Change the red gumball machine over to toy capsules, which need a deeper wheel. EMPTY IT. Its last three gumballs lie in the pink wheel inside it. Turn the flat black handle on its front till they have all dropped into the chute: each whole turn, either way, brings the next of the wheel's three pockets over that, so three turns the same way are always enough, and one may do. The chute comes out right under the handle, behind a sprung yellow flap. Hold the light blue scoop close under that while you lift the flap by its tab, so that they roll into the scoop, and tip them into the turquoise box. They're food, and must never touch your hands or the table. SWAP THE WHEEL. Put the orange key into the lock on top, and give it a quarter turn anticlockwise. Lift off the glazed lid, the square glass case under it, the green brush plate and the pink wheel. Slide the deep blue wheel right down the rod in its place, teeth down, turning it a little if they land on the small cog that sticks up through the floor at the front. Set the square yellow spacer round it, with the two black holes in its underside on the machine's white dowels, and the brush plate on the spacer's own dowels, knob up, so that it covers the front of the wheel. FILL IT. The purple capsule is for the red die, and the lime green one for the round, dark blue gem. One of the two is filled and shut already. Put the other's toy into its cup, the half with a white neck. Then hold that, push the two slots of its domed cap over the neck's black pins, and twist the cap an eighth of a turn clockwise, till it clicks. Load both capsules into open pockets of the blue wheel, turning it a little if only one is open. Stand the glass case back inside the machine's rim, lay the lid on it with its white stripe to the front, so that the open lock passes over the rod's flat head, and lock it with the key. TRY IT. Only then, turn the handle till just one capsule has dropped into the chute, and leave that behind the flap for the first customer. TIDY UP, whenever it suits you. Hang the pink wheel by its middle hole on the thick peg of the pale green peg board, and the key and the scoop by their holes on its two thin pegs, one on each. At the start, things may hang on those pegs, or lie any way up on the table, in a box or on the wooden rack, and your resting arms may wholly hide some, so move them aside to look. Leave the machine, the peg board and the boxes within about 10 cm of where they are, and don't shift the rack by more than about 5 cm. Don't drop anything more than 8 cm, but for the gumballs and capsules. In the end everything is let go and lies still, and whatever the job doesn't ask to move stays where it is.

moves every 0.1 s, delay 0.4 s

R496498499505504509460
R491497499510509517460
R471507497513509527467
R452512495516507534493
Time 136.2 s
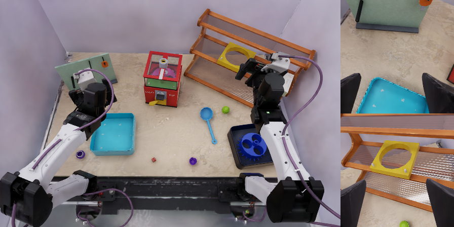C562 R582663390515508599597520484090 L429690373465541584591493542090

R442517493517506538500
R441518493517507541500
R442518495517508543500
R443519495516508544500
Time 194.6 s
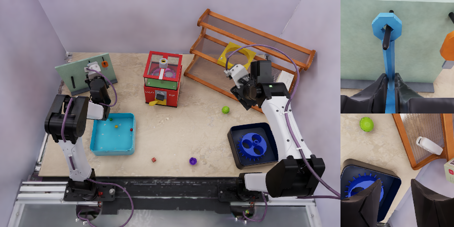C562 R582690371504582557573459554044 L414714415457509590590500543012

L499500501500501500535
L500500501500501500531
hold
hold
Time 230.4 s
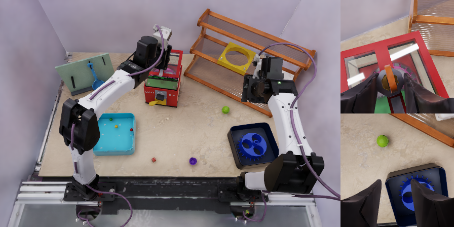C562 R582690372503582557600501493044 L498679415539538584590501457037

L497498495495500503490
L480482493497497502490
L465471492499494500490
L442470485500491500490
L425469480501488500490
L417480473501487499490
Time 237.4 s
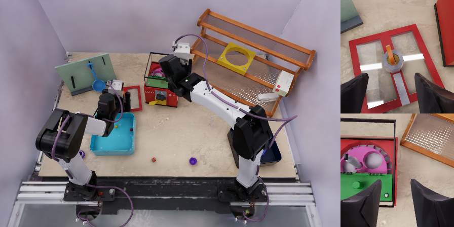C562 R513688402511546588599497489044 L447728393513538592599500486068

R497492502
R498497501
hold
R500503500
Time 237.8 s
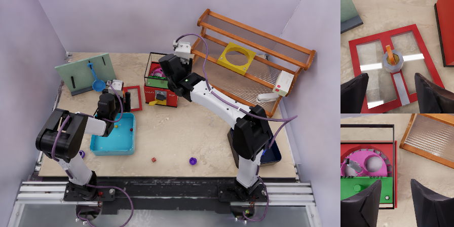C562 R513686402513544589599499487044 L447728393513538592599500486068

R500502500
R500502499
R501501499
hold
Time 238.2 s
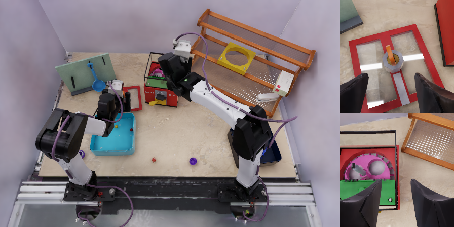C562 R512684403513542590599500486044 L447728393513538592599500486068

R502507506499499500482
R502513512499499500482
R501517516499499500487
R502518517
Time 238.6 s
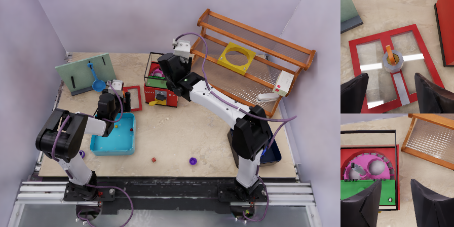C562 R512684403513542590599500486044 L447728393513538592599500486068

R503515516
R502510513
R500507511
R500507510500497500500
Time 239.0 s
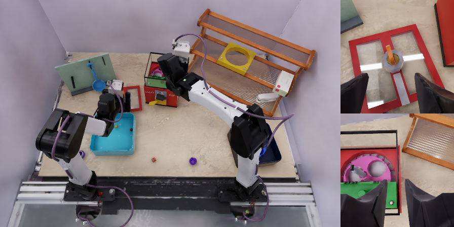C562 R512687405514542590599500485027 L447728393513538592599500486068

R500508510500497500500
R501509510499497499500
R502508509499497499500
R502507507499497499500
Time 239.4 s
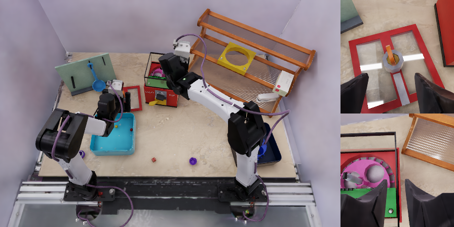C562 R513690408514542589599501484027 L447728393513538592599500486068

R501504505499497499500
R501502504
R501503503
R501503503
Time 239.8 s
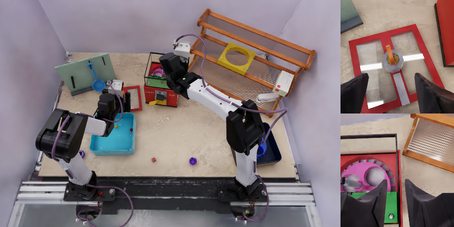C562 R513692410514542590599501484027 L447728393513538592599500486068

R501503503
R501503502
R500502501
R499502500
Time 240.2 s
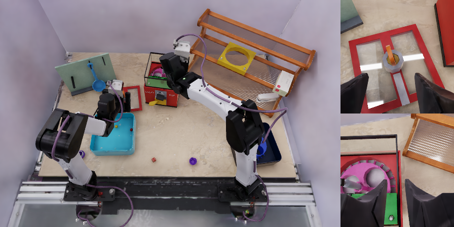C562 R513692411513542590599501485027 L447728393513538592599500486068

R499502499
hold
hold
hold
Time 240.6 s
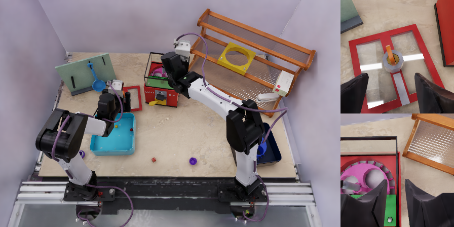C562 R513692412512543590599500486027 L447728393513538592599500486068

R501501499500501500473
R500501499500501500473
R500501499500501500484
R498501499
R498501499
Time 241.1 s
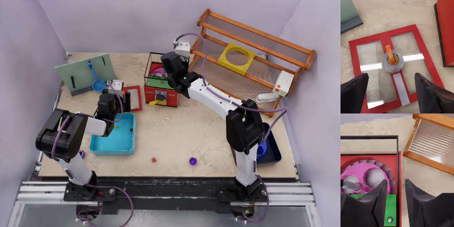C562 R513693412512543590599500487021 L447728393513538592599500486068

R498501499
R501498496497500499498
R504496493495500497498
R504482493495500497498
R504468493495499497498
R504455493496499497498
R504445493
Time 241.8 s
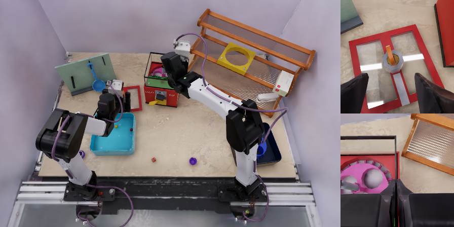C562 R513692412513543589599499486002 L447728393513538592599500486068

R502436498502500501498
R501433501504500502498
R501449499503500502498
R502465497501499500498
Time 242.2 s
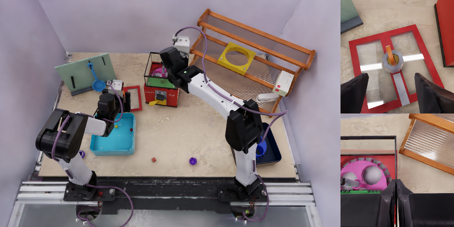C562 R514687410514548587599495487002 L447728393513538592599500486068

R521472490499503501498
R538467486498507503498
R548466481500512506498
R554461477502515509498
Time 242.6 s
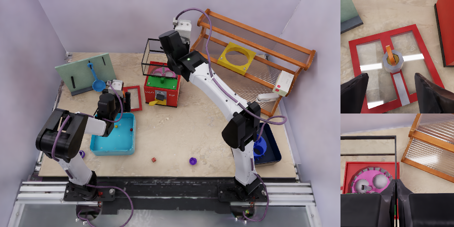C562 R512671412512546588599498487002 L447728393513538592599500486068

R551462471505517510498
R546468465506517509498
R542479464506517507498
R541489466505518506498
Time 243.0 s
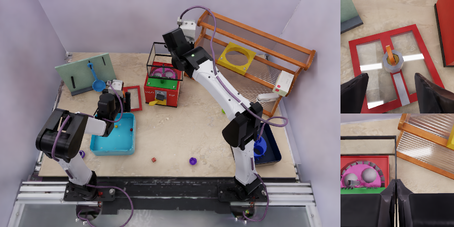C562 R521671409518553583598494482002 L447728393513538592599500486068

R540496467506518504498
R539497468507518504498
R538497468508518503498
R536495470510518503498
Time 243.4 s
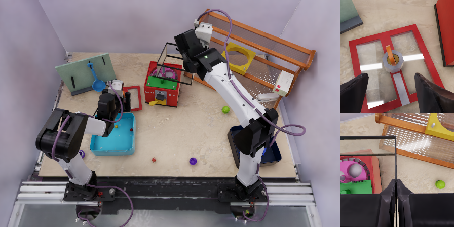C562 R531670399525556579596498471002 L447728393513538592599500486068

R535497470513519503498
R535502468514519502498
R535510465516521502498
R533515463519522502498
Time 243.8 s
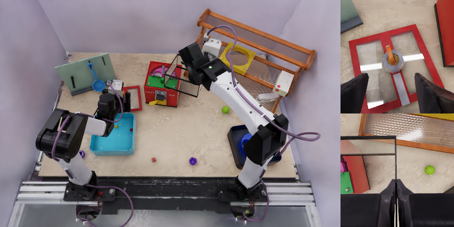C562 R540678389534558574592497460002 L447728393513538592599500486068

R529527460521522502498
R525537459522521501498
R507546469520515500498
R489551479517509499498
